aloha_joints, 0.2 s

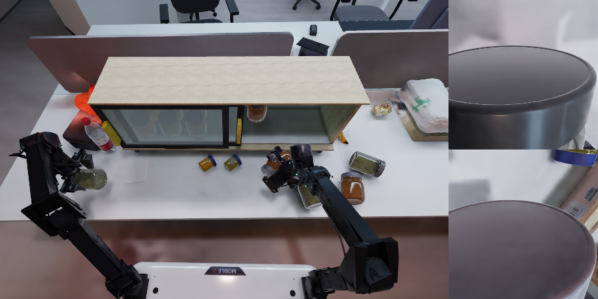R joints 10 89 65 -27 -8 -122, 407 -206 127, 55 25 -80, 54 62 57, 87. L joints 36 123 121 -89 5 -50, 340 527 126, -1 -10 -100, 100 -6 -1, 80. Camera 6 -15 891, 52 2 -85, 2 -100 -1
[0.626, 2.148, 2.114, -1.558, 0.085, -0.881, 0.90, 0.174, 1.557, 1.126, -0.473, -0.133, -2.127, 0.98]

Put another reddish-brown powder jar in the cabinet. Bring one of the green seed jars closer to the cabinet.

[0.546, 2.066, 2.016, -1.529, 0.100, -0.873, 0.65, 0.175, 1.512, 1.081, -0.297, -0.115, -1.943, 0.72]
